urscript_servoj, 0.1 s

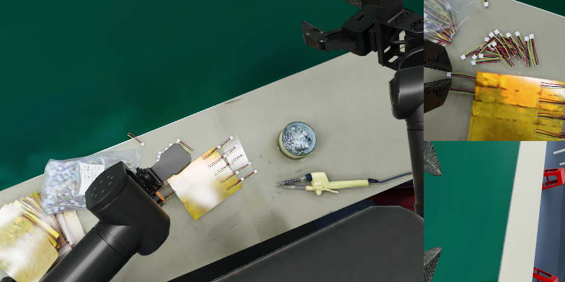R joints 8 -7 -18 -115 12 46 41, 475 -328 218, 76 23 -61, 27 -96 -1, 95. L joints -20 32 -66 -105 -6 78 -31, 261 136 19, 2 -5 -100, -94 -34 -1, 12. Camera 176 22 995, 16 -6 -99, -38 -93 0
servoj([0.1445, -0.1293, -0.3059, -2.0142, 0.2013, 0.8083, 0.7201]) # right
rq_move(0) # right
servoj([-0.3419, 0.5576, -1.1528, -1.8368, -0.1019, 1.3554, -0.5469]) # left
rq_move(222) # left

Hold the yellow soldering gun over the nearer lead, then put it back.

servoj([-0.3611, 0.5797, -1.1584, -1.9164, -0.1024, 1.4223, -0.5711]) # left
rq_move(223) # left
